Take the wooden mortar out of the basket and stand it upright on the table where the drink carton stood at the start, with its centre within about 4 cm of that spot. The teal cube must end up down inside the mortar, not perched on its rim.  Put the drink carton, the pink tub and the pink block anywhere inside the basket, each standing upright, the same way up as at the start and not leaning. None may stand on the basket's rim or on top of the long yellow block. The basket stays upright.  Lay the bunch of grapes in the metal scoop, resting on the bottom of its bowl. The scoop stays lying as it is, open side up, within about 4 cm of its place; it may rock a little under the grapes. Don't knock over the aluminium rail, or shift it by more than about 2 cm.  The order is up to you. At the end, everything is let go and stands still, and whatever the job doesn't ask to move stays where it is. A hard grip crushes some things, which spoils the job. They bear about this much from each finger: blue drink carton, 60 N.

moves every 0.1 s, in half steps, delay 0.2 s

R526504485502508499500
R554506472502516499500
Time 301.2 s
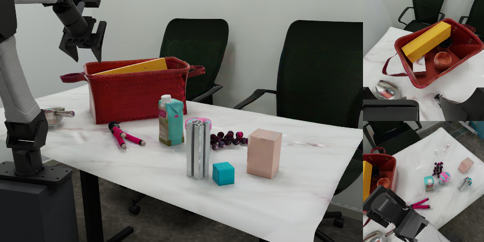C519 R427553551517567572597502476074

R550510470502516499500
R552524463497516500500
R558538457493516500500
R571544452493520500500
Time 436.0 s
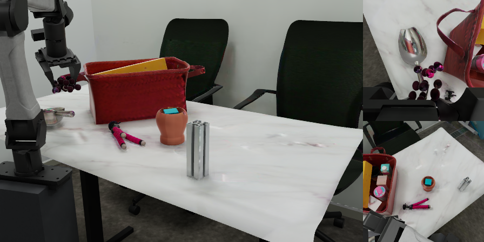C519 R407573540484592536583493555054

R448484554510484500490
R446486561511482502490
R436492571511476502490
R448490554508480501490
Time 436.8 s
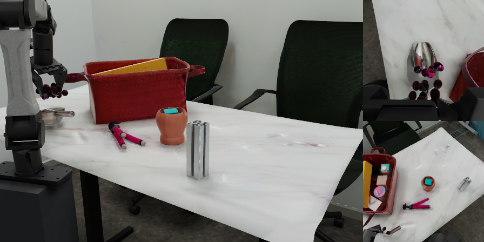C519 R393582555478593530570493571054

R458486541511484504490
R465482536511486504490
R466480535511488504490
R468480537511488504490
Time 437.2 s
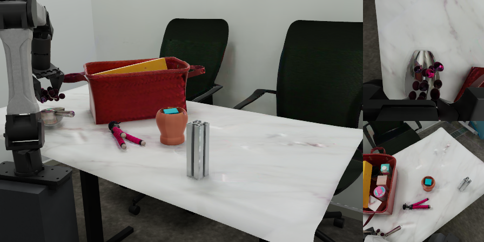C519 R389585560476593528566494575054

R468480531509488506490
R468478531509490506490
R468478531509490506490
R468478531511490504490
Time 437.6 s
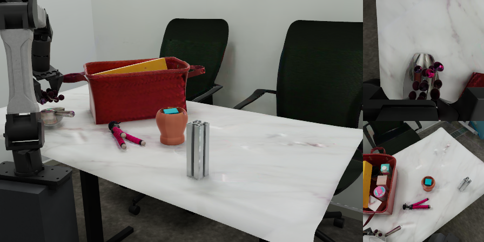C519 R387587562475593527563495578054

R469478528509490506490
R471476524509492506490
R474472522509494506490
R477470520511494504490
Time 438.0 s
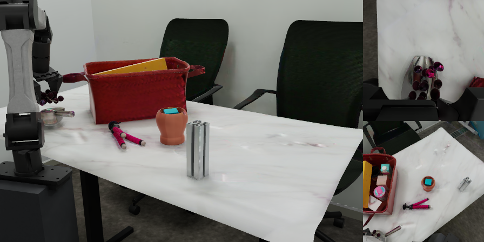C519 R386589564474593526561495579054

R477470520511494504490
R476470518511494504490
R478470517508494504490
R478470517508496504490
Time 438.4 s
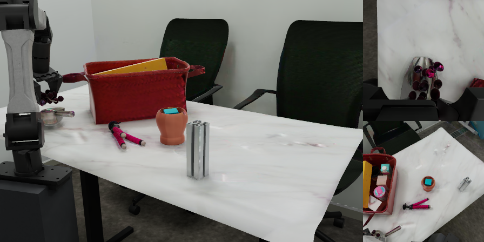C519 R385589565473593526560495580054

R478470517508496504490
R478470514508496504490
R478470514508496504490
R478470514508496504490
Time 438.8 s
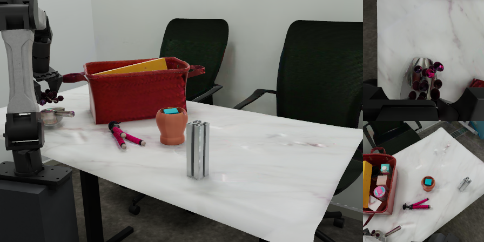C519 R385589565473593527560494580054

R478472514508496504490
R478470514508496504490
R483476510505496504490
R486480508505498504490
R488480507505498504490
R489482506
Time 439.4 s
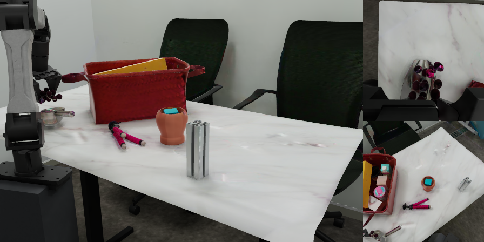C519 R384588566473592528559493580054

R489482506
R489482506
R489482506
R489482506
R489482506
R491484504
R494488502
R498490501
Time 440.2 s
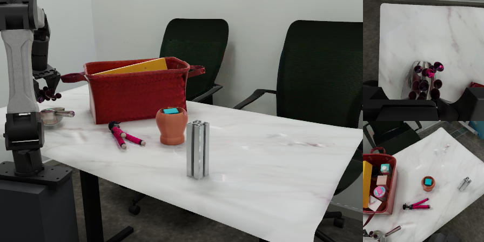C519 R383587567471591529559493581054

R500492500
R500492500
R502494499
R502494499
R495510496502498499490
R490528493
R491546492
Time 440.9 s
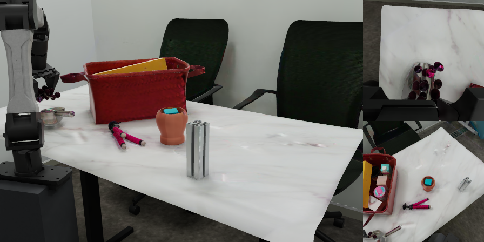C519 R382586567471591529558493581054

R499562478495498496490
R506552475492500496490
R507550480493500498490
R508550484495502496490
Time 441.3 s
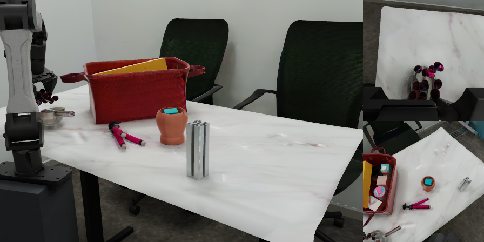C519 R380590568470590532557490582054

R510554483492502496490
R510550480492502496490
R508550481492502496490
R510552480489502496490
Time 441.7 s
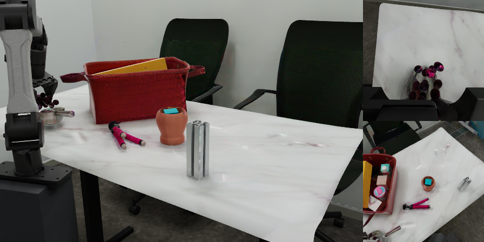C519 R380593568469589533557489582054

R510552480489502496490
R510554480489502496490
R509552478489502496490
R509546478489502496490
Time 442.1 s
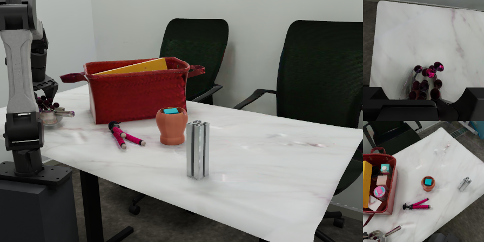C519 R380596569469589533557489582054

R509540478490502497490
R510536480492502496490
R510534480492502496490
R510532480492502496490
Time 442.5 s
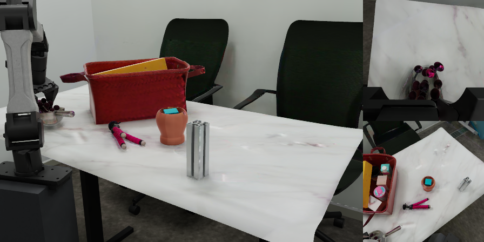C519 R380598569469589533557489582054

R510532480492502496490
R510532480490502497490
R510532480490502497490
R510530480492502496490
R510530480492502496490
R510532480490502497490
R510530480492502496490
R510530480492502496490
R510530480490502497490
R510530480492502496490
R510530480492502496490
R510530480492502496490
R510530480492502496490
R510530480492502496490
R508524484492502496490
R507516492495502496490
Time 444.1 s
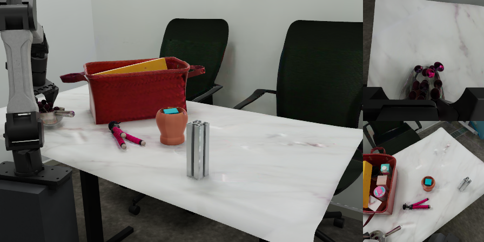C519 R380600567470590531557491582054

R505510496
R505506496
R505506496
R505506496
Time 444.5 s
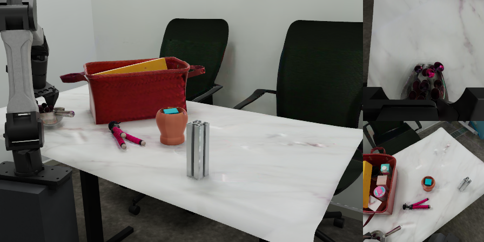C519 R380602566470591530557491582054

R505506496499500498515
R505506496499500498515
R503506498499500498514
R503506498
R503504498
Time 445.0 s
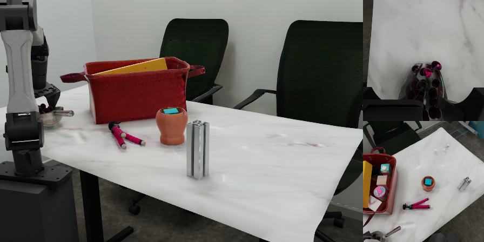C519 R381602566470591530557491582069

R503504498
R503504498
R503504498
R500484513506500501500
R496462531511500502500
R491436522514502499500
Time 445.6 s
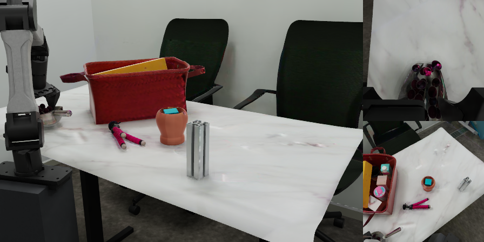C519 R381602566471591530557491582067

R485412514518502497500
R488388494515502496500
R489360486514502499500
R500350487514504505500
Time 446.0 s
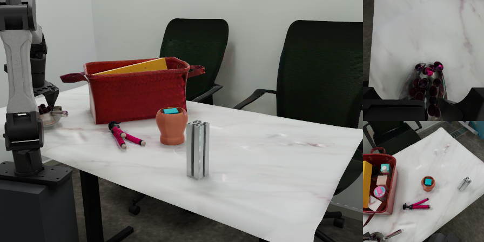C519 R380599565473592529556491582067

R508356484510504507500
R511382482506504508500
R510404483504502509500
R504430495507502510500
